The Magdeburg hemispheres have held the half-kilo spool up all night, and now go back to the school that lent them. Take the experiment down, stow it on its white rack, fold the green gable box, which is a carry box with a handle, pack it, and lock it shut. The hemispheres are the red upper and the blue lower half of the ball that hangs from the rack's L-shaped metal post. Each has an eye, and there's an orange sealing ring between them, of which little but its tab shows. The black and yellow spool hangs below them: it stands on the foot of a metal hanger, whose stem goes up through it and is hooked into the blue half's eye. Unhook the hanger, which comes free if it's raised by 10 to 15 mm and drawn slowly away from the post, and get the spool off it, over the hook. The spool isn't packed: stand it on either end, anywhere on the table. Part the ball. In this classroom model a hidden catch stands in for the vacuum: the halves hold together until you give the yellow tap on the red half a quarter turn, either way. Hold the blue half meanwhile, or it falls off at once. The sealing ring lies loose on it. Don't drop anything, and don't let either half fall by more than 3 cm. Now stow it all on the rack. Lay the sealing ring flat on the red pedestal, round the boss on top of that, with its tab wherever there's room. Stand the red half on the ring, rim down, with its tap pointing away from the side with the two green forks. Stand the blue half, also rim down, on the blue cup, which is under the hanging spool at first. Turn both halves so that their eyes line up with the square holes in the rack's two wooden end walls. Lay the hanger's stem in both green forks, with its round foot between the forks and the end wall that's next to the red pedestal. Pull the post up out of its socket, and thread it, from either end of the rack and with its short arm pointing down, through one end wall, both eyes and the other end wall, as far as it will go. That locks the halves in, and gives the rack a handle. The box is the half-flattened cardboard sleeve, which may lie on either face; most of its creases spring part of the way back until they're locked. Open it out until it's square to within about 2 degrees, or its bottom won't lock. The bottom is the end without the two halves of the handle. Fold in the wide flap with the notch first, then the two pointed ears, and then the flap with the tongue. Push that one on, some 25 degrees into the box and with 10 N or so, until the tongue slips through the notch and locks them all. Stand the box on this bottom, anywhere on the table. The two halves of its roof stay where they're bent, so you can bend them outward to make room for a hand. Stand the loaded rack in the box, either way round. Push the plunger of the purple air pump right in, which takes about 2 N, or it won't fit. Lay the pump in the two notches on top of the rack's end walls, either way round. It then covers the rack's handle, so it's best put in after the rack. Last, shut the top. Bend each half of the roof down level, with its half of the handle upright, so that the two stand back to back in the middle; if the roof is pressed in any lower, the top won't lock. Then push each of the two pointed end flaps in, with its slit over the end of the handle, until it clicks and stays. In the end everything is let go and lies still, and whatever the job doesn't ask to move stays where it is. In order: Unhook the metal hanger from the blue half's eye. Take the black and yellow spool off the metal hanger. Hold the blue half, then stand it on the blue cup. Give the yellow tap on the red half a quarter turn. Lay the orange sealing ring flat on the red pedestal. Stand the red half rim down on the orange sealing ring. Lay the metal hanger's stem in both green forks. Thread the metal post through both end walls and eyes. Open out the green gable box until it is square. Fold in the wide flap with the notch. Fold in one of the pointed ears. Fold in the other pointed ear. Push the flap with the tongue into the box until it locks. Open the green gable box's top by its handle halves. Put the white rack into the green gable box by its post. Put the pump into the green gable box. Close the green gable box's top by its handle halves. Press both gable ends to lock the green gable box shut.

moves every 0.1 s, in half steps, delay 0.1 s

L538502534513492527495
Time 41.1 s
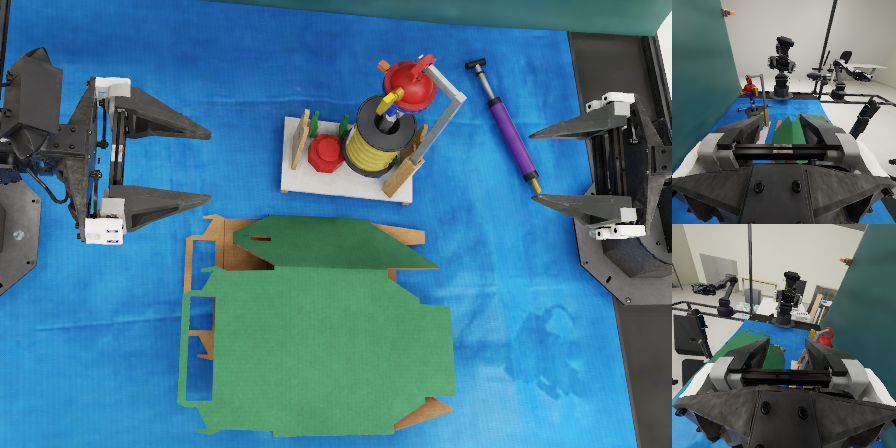C568 R581645319400502492492482598056 L497651313600506505505498400057

L575506566525484555495
L584514584525482565492
L563510561516496547495
L567518561512506551500
L583524572501518556494
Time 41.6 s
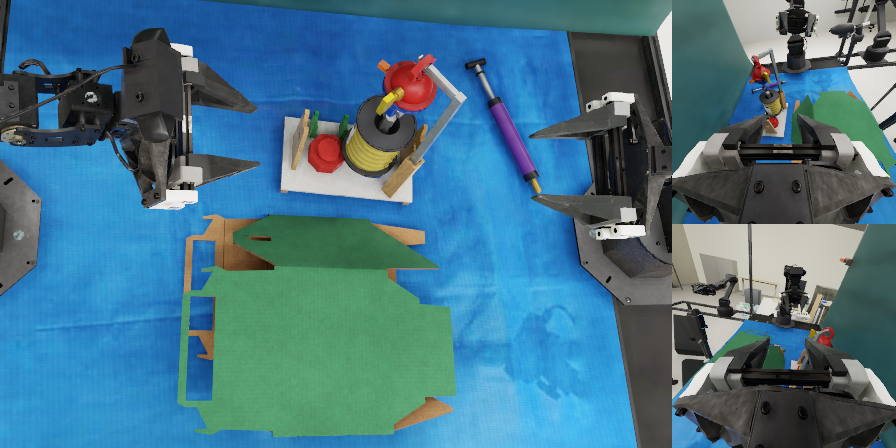C568 R581645319400502492492482598056 L511657326588545515507520402048

L594532585489524558494
L596532585482538545492
L596530581478550533495
L596524583473562513492
L596520583470570497494
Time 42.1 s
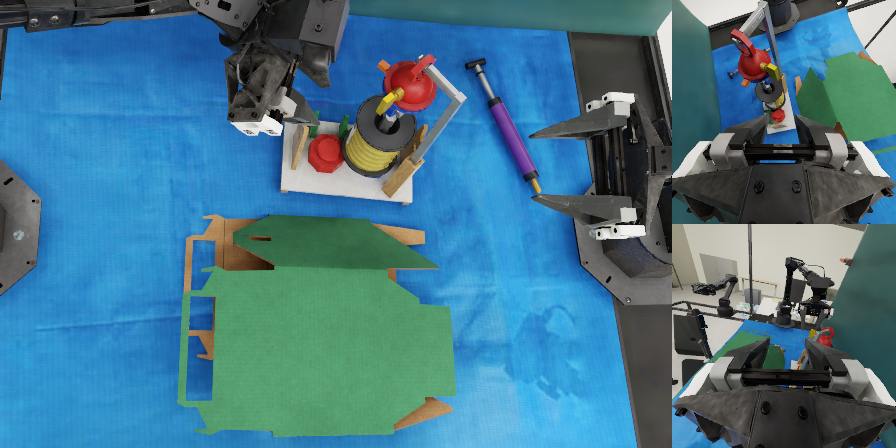C568 R581645319400502492492482598056 L532668344565574482468506405036

L588528576469578474492
L581534570466582458495
L548514538476554467500
L520488509487524481500
L508468492497508488500
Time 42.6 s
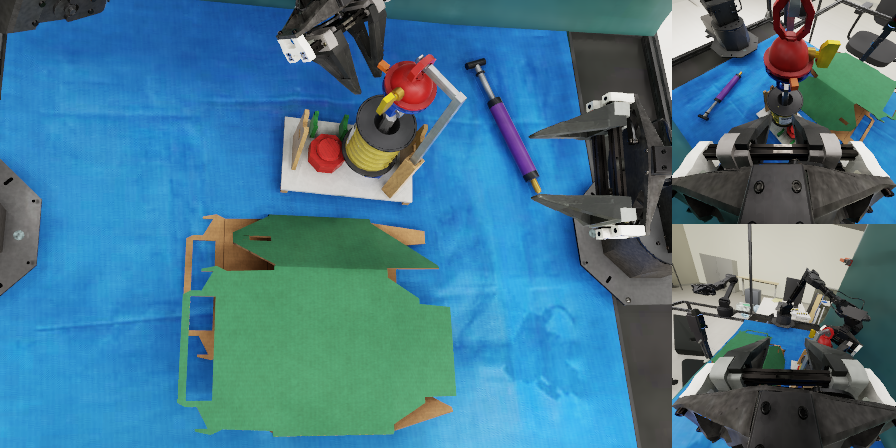C568 R581645319400502492492482598056 L545680358557556440430496429029

L508464490500504490500
L506466490502504492500
L506466492502504492500
L504464490502504492500
L504466492502502492500
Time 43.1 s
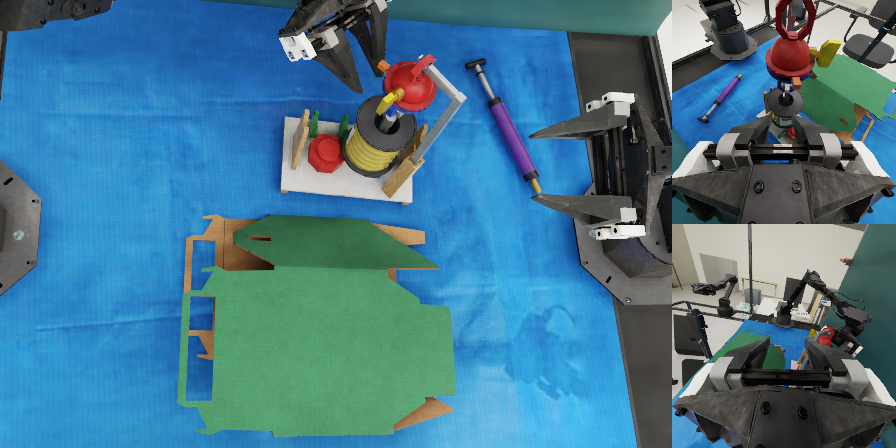C568 R581645319400502492492482598056 L545679358557555439429496430029

L504470492502502492500
L504470494502502494500
L502476494
L500488498
L500494500
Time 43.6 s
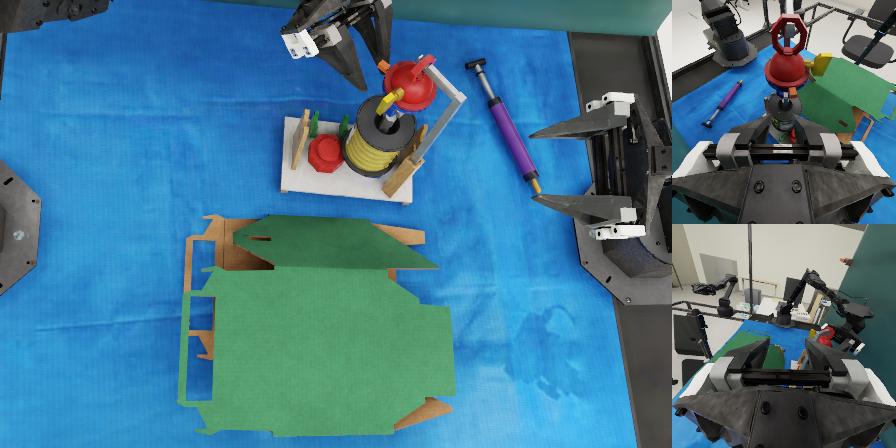C568 R581645319400502492492482598056 L546676357558554439428499431029

hold
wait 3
L505514486
L511524475
L514532467500502502500
L514534467
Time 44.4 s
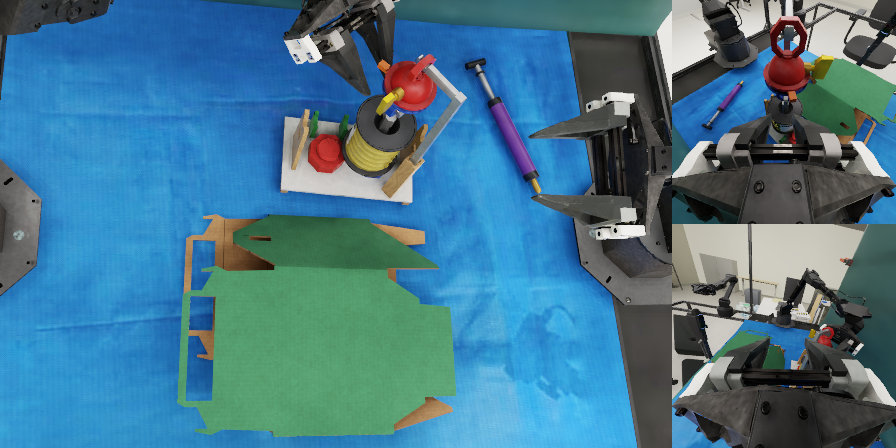C568 R581645319400502492492482598056 L548677354559554439428500430029

L513532473
L511532481
L507532486
L507532488
L507534488
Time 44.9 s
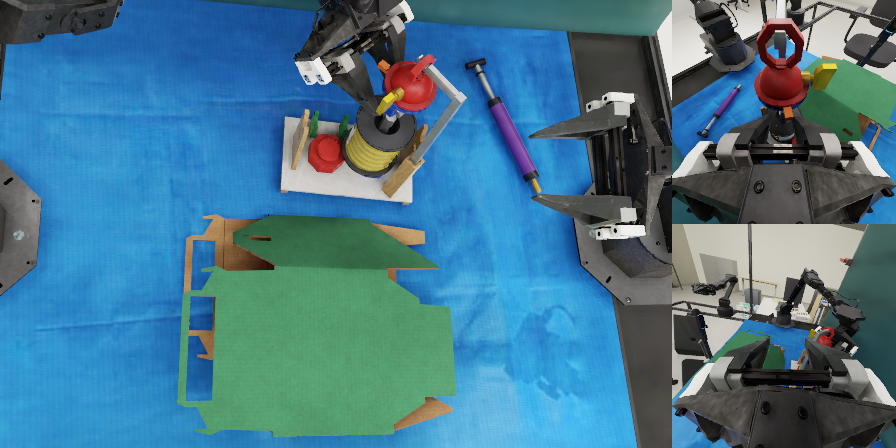C568 R581645319400502492492482598056 L551678350559554440428501431029

L509536486
L507536488
L504530496500500502500
L500522502
L498522504
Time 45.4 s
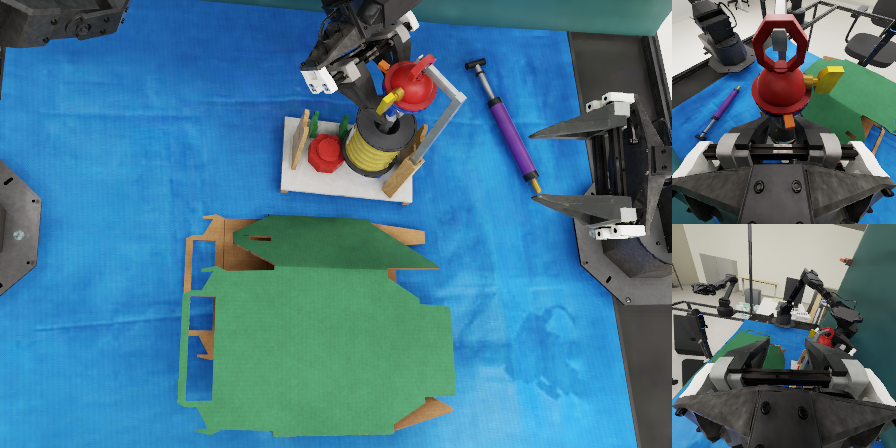C568 R581645319400502492492482598056 L553680349559554440428502431029

L498522502
L498522502
L498522502
L498522502
L498522502
L498518502
L498514502
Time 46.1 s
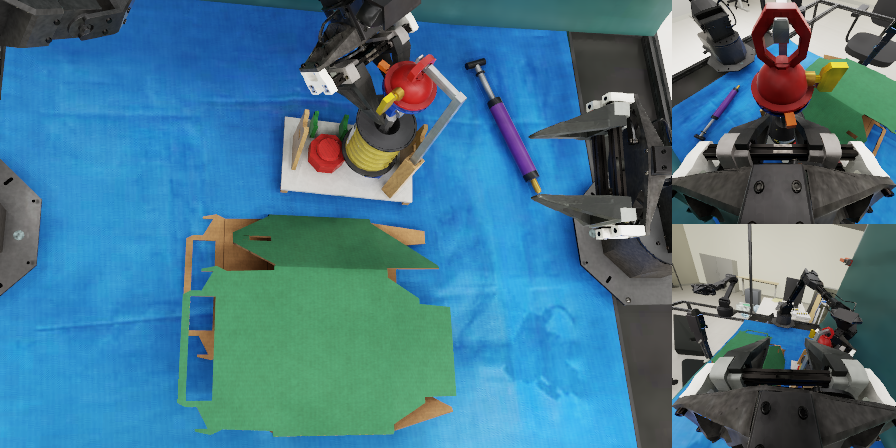C568 R581645319400502492492482598056 L553681349559554440428501431029

L498510502
L496506502
L498504500
hold
L500500500500500500471
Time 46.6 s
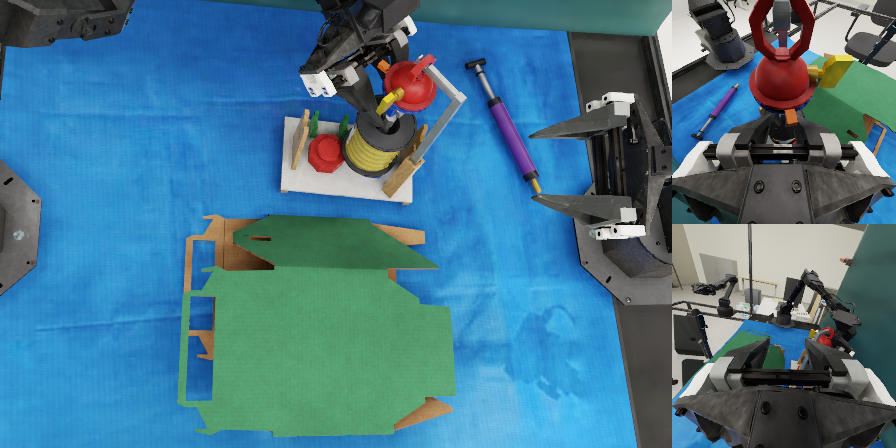C568 R581645319400502492492482598056 L553682349558554439428501431029

L498502502500500500471
L500502500500500500485
L500502500500500500487
L500500500500500500487
L498500500500500502487
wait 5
L502490502500500498490
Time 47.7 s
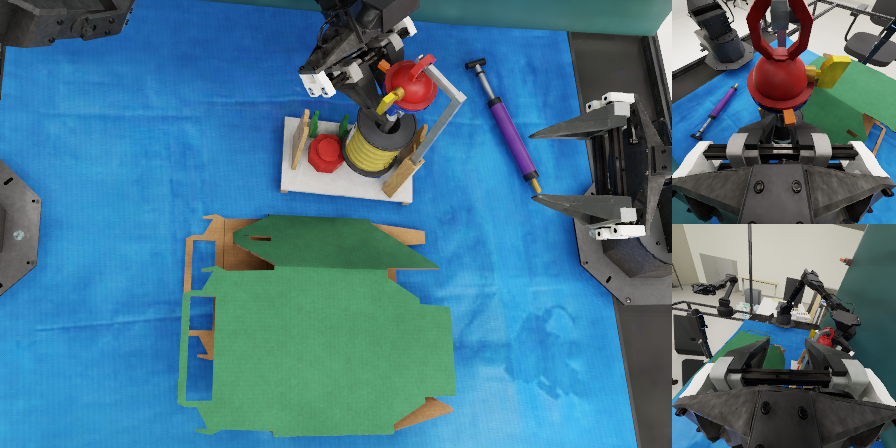C568 R581645319400502492492482598056 L552682348558554439427500431014

L504476502
L504470502
L506464502
L504468502
L504472500502500494490
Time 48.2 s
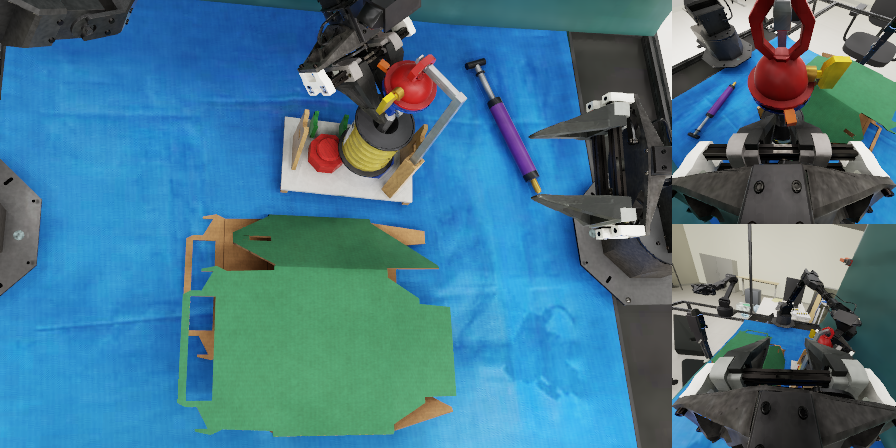C568 R581645319400502492492482598056 L552682348556555439427498431014

L504474500
L504474500500500494490
L506474500500500494490
L506472500502500494490
L506472500502500494490
L504472502502500494490
L504474502500500494490
L506476500500500494490
L504476500500498494490
L504478500
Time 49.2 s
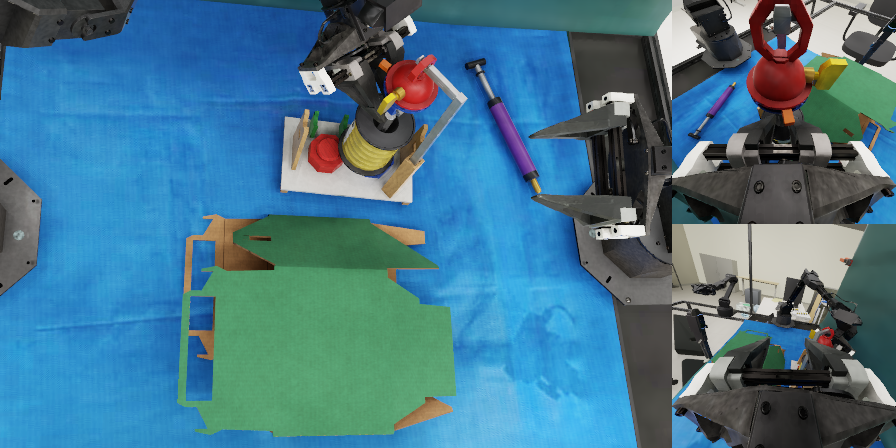C568 R581645319400502492492482598056 L552681348557555439427499432014

L504484500
L502492498
hold
hold
L492502506
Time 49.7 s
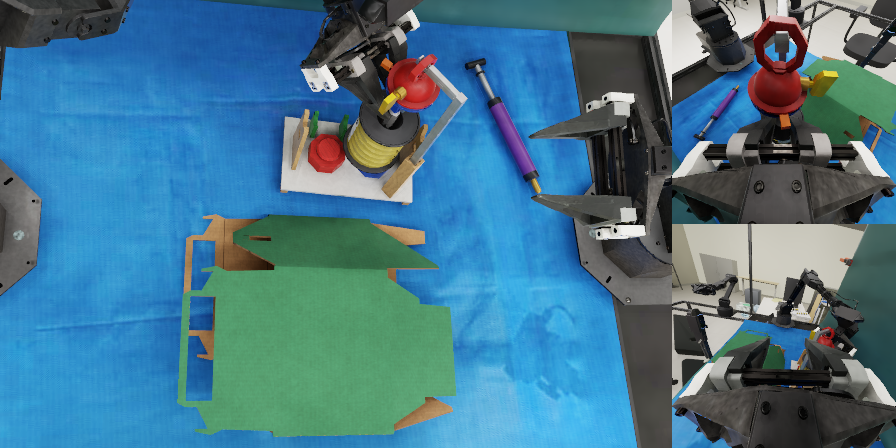C568 R581645319400502492492482598056 L552679349558554439428500431014

L483506511
L481506515
L479506519
L479506519
L479508517
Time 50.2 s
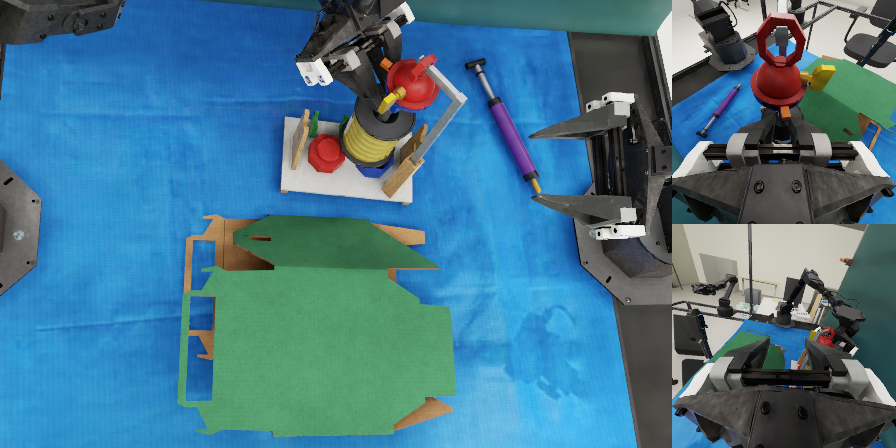C568 R581645319400502492492482598056 L550679351559554440428501431014

L479508517
L479510515
L483510511
L483510511
L483508511
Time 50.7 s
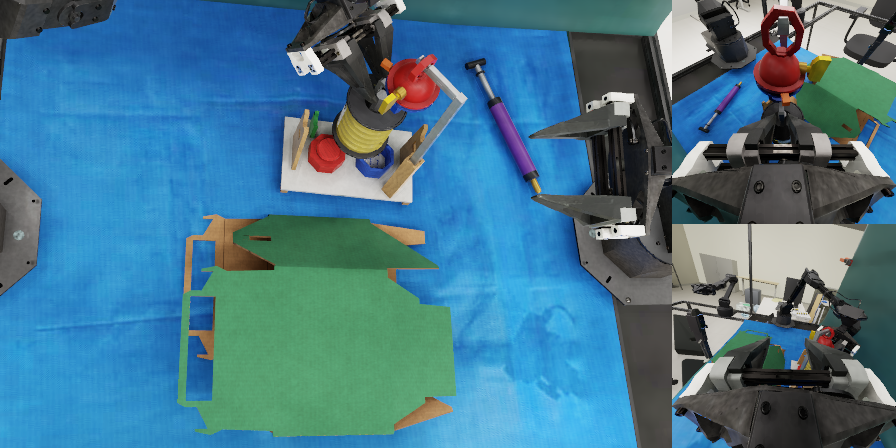C568 R581645319400502492492482598056 L548678353559553440428501430014

L483510511
L488508505
L494506502
L496504500
L496508500
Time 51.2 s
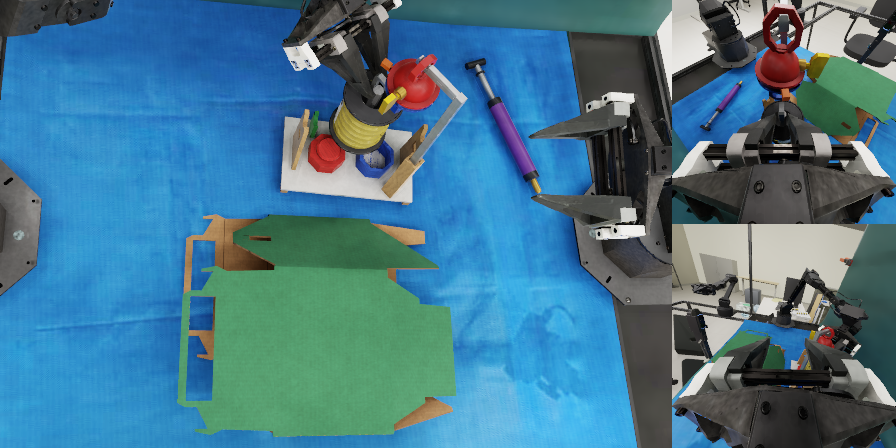C568 R581645319400502492492482598056 L547678355559554439428501431014

L496508500
L496506500
L496506500
L496508500
L496506500
L498504500
L498504500
hold
hold
L500504500
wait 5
L477502521500492502490
L452502542498484504490
L439494561500476502490
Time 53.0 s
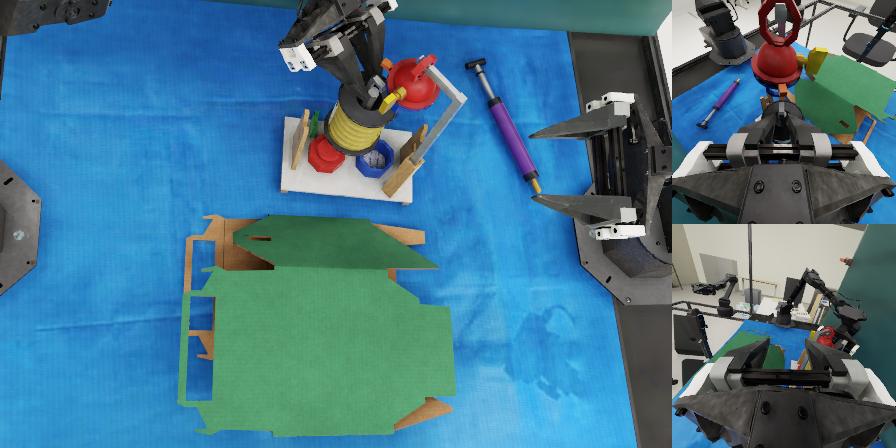C568 R581645319400503492492482598056 L544680356559554440430498429014

L437486569502474498490
L441488563500472498490
L445492551498470498490
L452496538496464496490
L454502532496460496490
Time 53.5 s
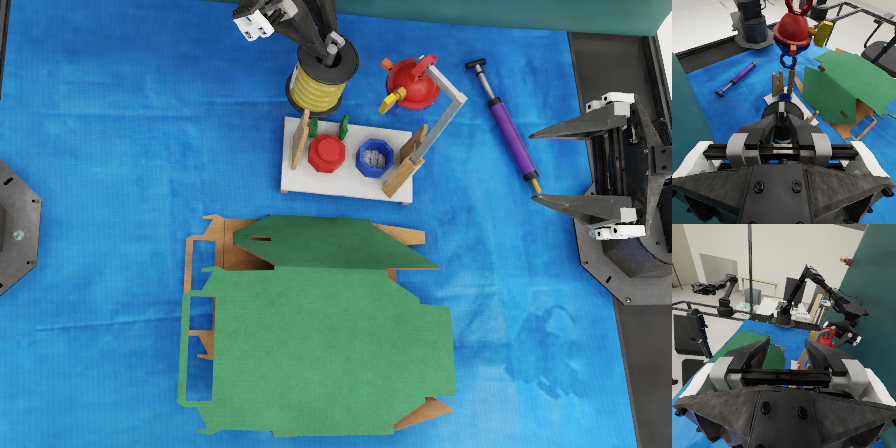C568 R581645319400503492492482598056 L530679369571554455448497415014

L455508528496454496490
L455512526498450496490
L455514526500450498490
L457516526502450500490
L457520526502454502490
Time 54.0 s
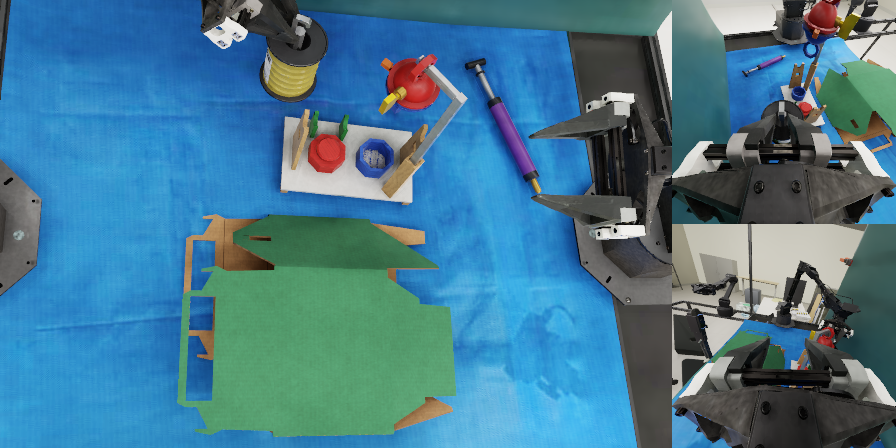C568 R581645319400503492492482598056 L520681374583553483482497402014

L457522526504456502490
L463528522504462504490
L467530520502466504490
L477544513500476504490
L486554507500486502490
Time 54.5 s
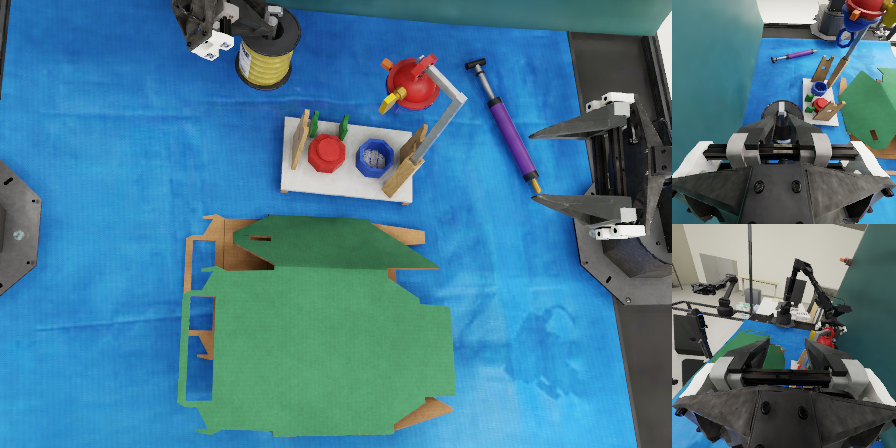C568 R581645319400503492492482598056 L512686378584554508510500400014

L494556504500494502490
L498562500
L498560498494500504490
L498556496494500504490
L500538498
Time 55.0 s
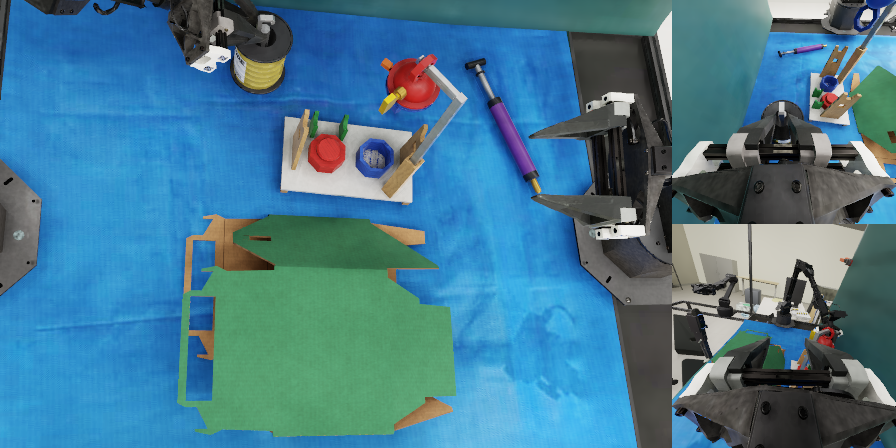C568 R581645319400503492492482598056 L512693379584553512513502401014

L504522500498502502490
L504518500
L502520498
L502520498
L502518498
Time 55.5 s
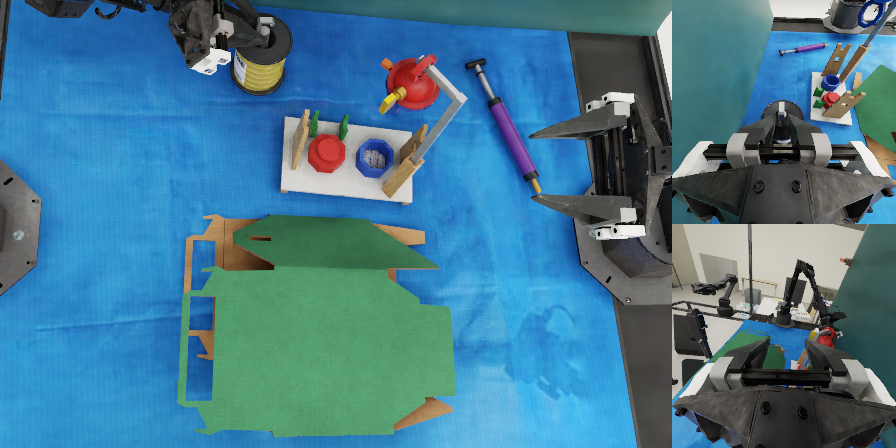C568 R581645319400503492492482598056 L512694380584553513514502401014

L502520498
L502518498
L502514500
L502506500
hold
hold
